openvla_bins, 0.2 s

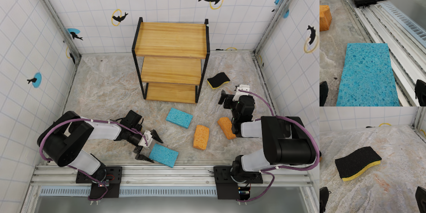R 363 -68 880, 12 -66 74, 99 11 -6, 96. L -15 205 808, 81 55 19, -42 78 -47, 96. Camera 845, -4 -49 -87

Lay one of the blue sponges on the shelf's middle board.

128 128 128 128 128 128 255 128 132 135 128 128 128 255
